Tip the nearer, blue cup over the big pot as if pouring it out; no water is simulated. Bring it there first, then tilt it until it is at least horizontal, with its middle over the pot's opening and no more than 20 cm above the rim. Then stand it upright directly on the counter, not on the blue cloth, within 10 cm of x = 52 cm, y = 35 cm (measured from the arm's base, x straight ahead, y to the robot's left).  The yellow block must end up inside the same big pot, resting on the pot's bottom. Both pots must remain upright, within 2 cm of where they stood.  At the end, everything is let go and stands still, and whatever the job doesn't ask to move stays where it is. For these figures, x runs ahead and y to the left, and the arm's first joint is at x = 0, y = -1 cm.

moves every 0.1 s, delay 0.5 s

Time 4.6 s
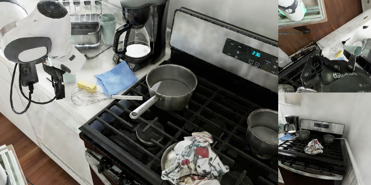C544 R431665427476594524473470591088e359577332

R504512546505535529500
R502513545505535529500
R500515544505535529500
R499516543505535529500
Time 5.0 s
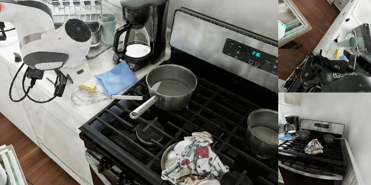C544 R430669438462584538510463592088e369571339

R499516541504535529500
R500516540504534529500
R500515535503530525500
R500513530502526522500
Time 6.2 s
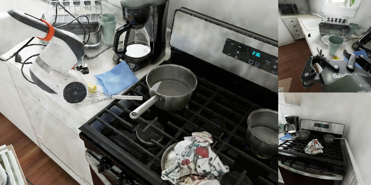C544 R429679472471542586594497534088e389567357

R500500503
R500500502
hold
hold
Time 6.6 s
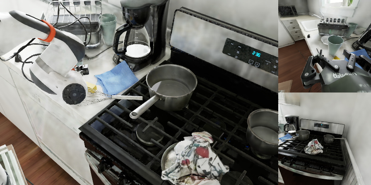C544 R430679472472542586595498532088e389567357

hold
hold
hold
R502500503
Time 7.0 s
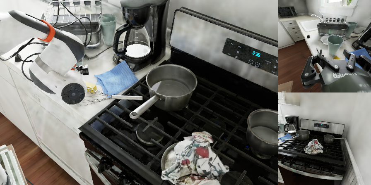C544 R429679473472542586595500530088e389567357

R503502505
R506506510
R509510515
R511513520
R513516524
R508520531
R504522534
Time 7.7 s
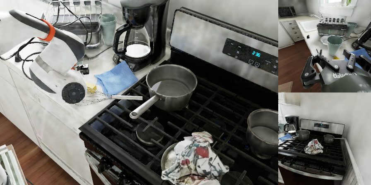C544 R430679473473542587595500530088e390568358

R501519528
R498518525500499497500
R498515522500499497500
R498512520501499497500
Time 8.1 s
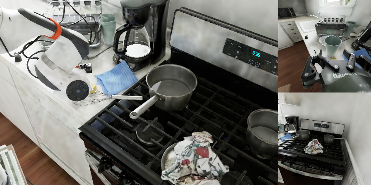C544 R432681478473542587596502529088e394568363

R499511517501499497500
R500509514501499497500
R501508511501499497500
R501507509501499497500
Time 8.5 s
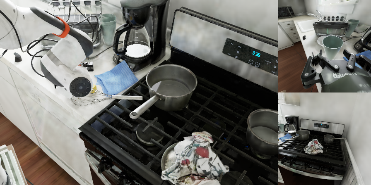C544 R431686487472542586596503529088e399570371

R501507509501500497500
R501506509501500497500
R500506508501499497500
R501505505501499497500
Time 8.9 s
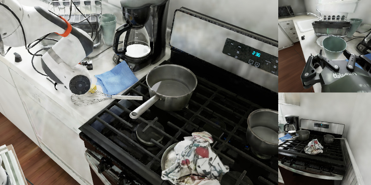C544 R430688491472542586595503530088e401571375

R503504503501499497500
R504503501501500497500
R504502500501500497500
R504501500501499497500
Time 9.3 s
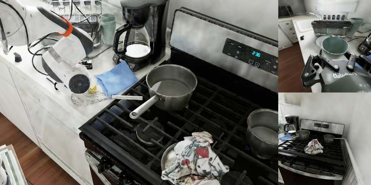C544 R429690494472542586596503529088e403572378

R503501500501499497500
R503501499
R503501499
R502501499
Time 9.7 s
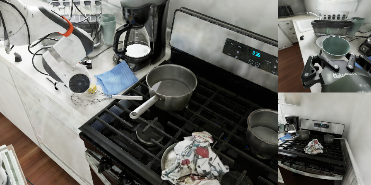C544 R429690495472542586596503529088e403572379

R502500499
R502500499
R502499499
R502499499
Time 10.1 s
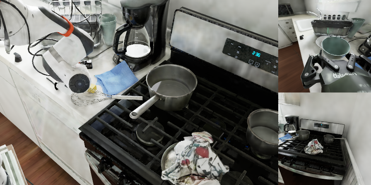C544 R429690496472542586595500530088e403572379

hold
hold
hold
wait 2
R499499500500500500460
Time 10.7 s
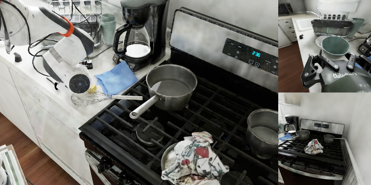C544 R429691495473543586595500530088e403572379

R499499500500500500460
R500499500500500500460
R499499500500500500460
R499499500500500500460
R499499500500500500460
hold
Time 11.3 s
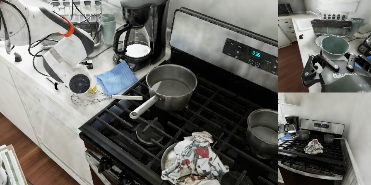C544 R430691495473543586595500530083e403572379

hold
hold
hold
R499494500
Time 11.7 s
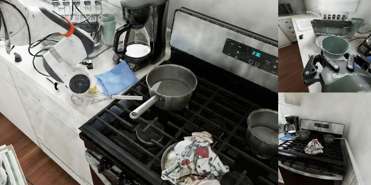C544 R430691495473543586595500530080e403572379

R499490500
R500476500
R501463499
R508450495500501501490
R514441491
R528441483498503501490
R540445477498505501490
R552454471498507501490
R559462468498507501490
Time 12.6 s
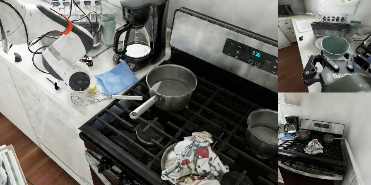C544 R430686496473541587596499530080e401571376

R563467468498507501490
R564468469499507502490
R563467471500506503490
R562467472500506503490
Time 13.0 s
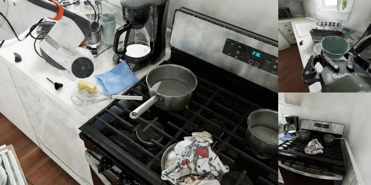C544 R439669493476541588596499526080e396569367

R563469472499506503490
R563472473499505503490
R565478473499505503490
R567485473499506503490
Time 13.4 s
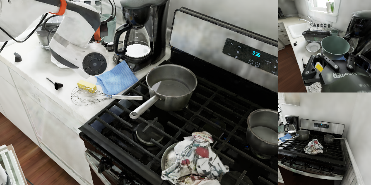C544 R459659484486542590599497517080e394568361

R570495474499506504490
R572502474499506504490
R574505475498505504490
R575507475498505504490
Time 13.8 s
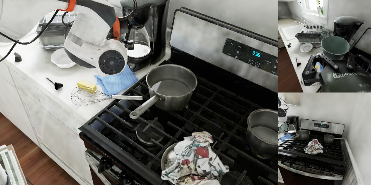C544 R480649475494542591600497508080e396568359

R575506476498505503490
R574506476498505503490
R565506480498504503490
R557505483499503504490
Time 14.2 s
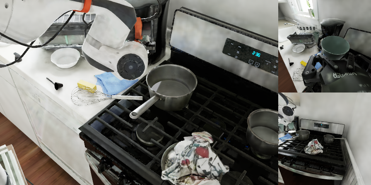C544 R500645466502541591600497499080e401569361

R542505489499502504490
R530505493499501504490
R516504497498499503490
R508503500499498503490
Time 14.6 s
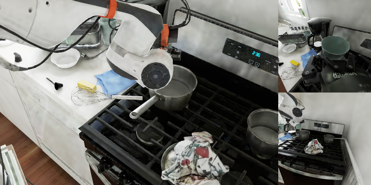C544 R522646457510541591599497490080e411571365

R503502500499498503490
R501503500499498503490
R500503499499498503490
R500503499499498503490
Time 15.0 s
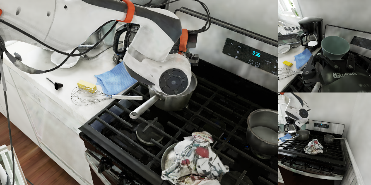C544 R535646453514541590599497485080e418574367

R500503499499498503490
R501502499
hold
hold
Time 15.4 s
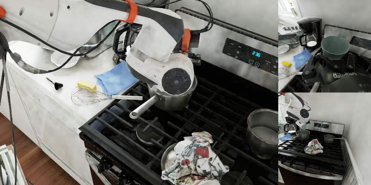C544 R536646453514541590599497485080e419575368

hold
hold
hold
hold
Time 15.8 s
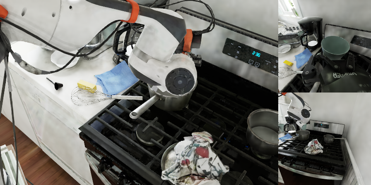C544 R536647453512542590599500487080e420575368

R499500500498496490490
R499500500497491481490
R499500500495483463490
R499500500494477450490
R499500500493473441490
R499500500492471437490
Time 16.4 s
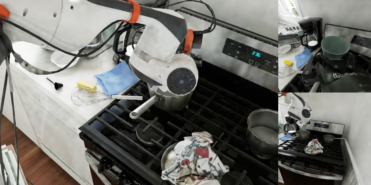C544 R536647453511542590599500488080e420575368

R499501500492470435490
R499501500492470434490
R500501500492470433490
R500501500492470433490
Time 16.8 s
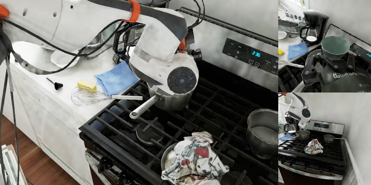C544 R536647453511543590594466505080e420575368

R500501500492470433490
R500501501492470433490
R500500501493474443490
R500500501495479452490
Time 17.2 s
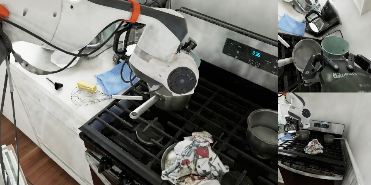C544 R536647453511543590550420532080e421575368

R500500501497487469490
R501500501498493481490
R501500501500496489490
R501500501500498493490
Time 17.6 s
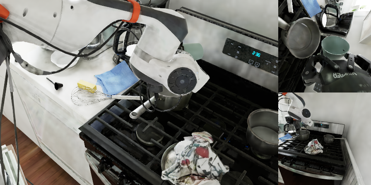C544 R536647453510543590481412544080e421575368

R501500501500499495490
R500500501500499495490
R501500501500500496490
hold
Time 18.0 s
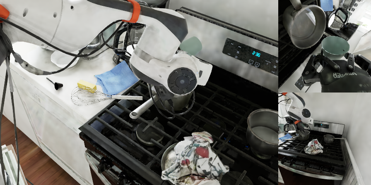C544 R536647453510543590451424542080e421575368

hold
hold
hold
hold
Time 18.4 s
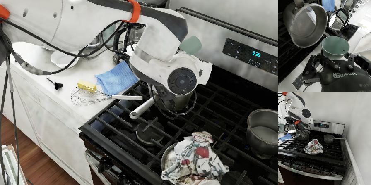C544 R536647453510543590447426541080e421575368

hold
R498501499
R498501500
R497501500
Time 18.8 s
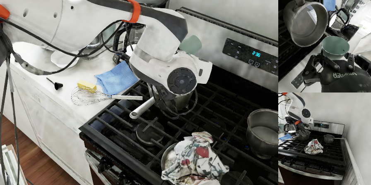C544 R536647453511543590445427541080e421575368

R498500500
R498499500
R498498500
R499498500
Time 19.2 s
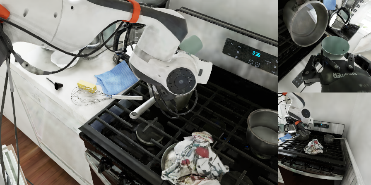C544 R536647453512543590446427542080e421575368

R499498500501502504490
R499499500501504508490
R498499500503509521490
R499499500504514532490
R499498500506520545490
R499498500507525554490
R499498500508528560490
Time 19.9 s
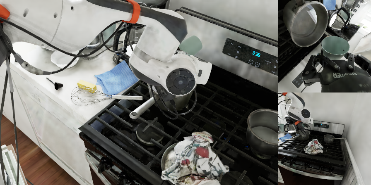C544 R536647453512542590447426542080e421575368

R499499500508529563490
R498499500508529564490
R498499500508530565490
R495499502508528563490
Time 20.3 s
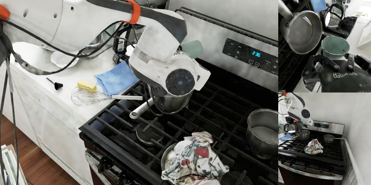C544 R536647453512542590478413544080e421575368

R492499504507527561490
R482500512506522553490
R472500519504518546490
R457500529502511536490
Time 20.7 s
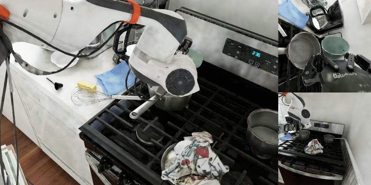C544 R536647453512542590544416533080e420575368

R447499536501507528490
R439499541500503521490
R435498542500502518490
R434498542500501517490
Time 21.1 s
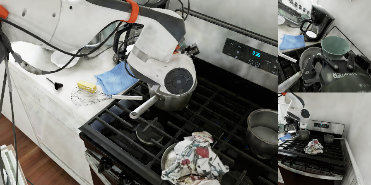C544 R534647455511542590588453510080e419575368

R435498541500501516490
R437500540500501515490
R438502540500500514490
R440508539500499512490
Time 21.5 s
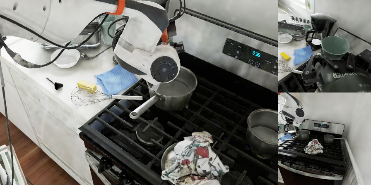C544 R522648464506543590597476505080e415573368

R441513539500499510490
R443520539500498508490
R444525539500497506490
R446529540500495504490
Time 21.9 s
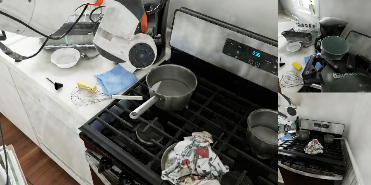C544 R500648480499543590599490506080e407571368

R448531541500494502490
R450533543500494501490
R451534544500494501490
R452535545500494501490
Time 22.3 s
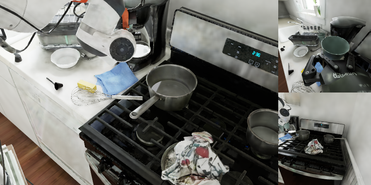C544 R481652492493542590600497509080e404570370

R454535545500495501490
R465538541501496501490
R474540537501497501490
R488542529
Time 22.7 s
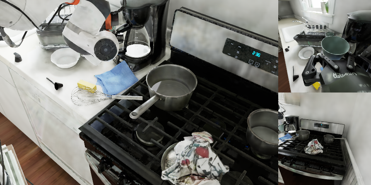C544 R463661503487543590599499515080e403571374

R498544523
R505538519
R507533517
R507522516
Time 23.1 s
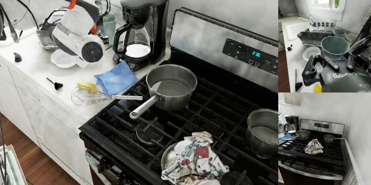C544 R447672513482543588598499521080e405574381

R507514516
R507507515503499502490
R506502514503499502490
R506500514503499502490
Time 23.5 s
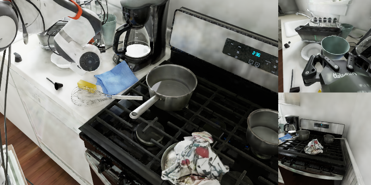C544 R443685515481544588598499522080e409577388

R506500512503499502490
R505499512503499502490
R505499512503499502490
R505499512503499502490
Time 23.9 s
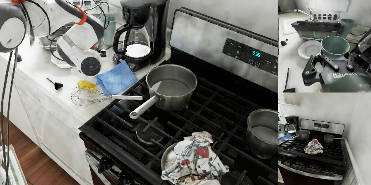C544 R444691516481545587598499522080e412580391

R505500510502500502490
R504501507
R502500504
hold
hold
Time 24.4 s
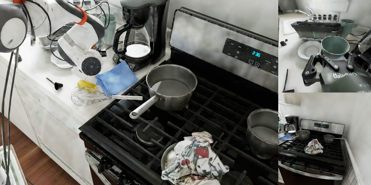C544 R444690517481544588598499522080e412580392

R498499499
R498499498
R498499498
R498499498
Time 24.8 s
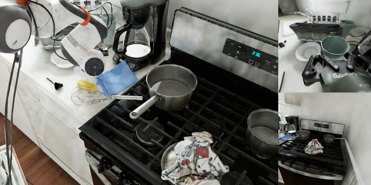C544 R445691520480542588598499522080e414582393

R499499498
R499499498
R499499498
R499500498
R499500498500500500514
R499500498500500500509
R499500498500500500509
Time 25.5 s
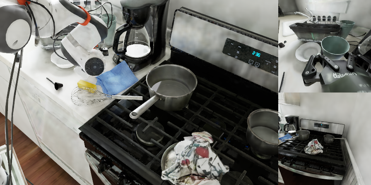C544 R445691520480542588598500522080e414582394

R500500498
R500500498
R500500498
R499500498
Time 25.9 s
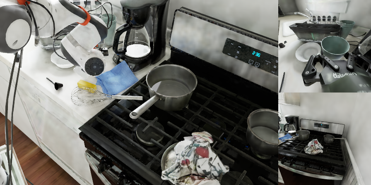C544 R445691520480542588598500522082e414582394

R499500498
hold
hold
hold
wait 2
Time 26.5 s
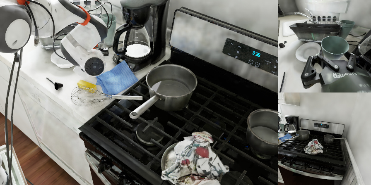C544 R445691520480542588598500522088e413581393

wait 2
R501499498
R502498496
R503495489
R505491482
R506485471500499499500
R507480462
R504474458494495496500
R500470456489493492500
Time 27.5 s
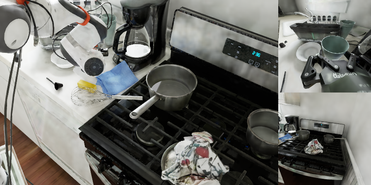C544 R445690519480543588598500522088e413581393

R493467462482489487500
R489467467476487481500
R485475471471485477462
R481482476469484475462
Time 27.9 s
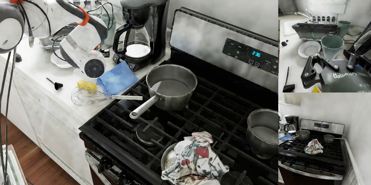C544 R448687512481543588598499521088e411578388

R480494479470485475464
R487501485478489480474
R488507485478489479483
R489511483476487477493
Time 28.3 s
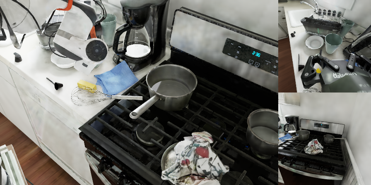C544 R447680502477557579594494532088e404573379

R486512481472485475500
R481510482470483475500
R481507484470483476500
R487508488471483476500
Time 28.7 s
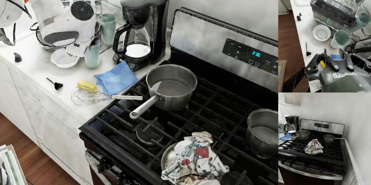C544 R440676494482584551584486552053e396570372

R494512492471483477500
R501519499474484480500
R507525505477485482500
R509524512483489487500
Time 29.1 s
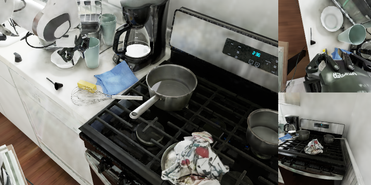C544 R435681485498598522571485569050e394569371

R509520515487492491500
R506512517493495496500
R504505517496496498500
R502501516498497499500
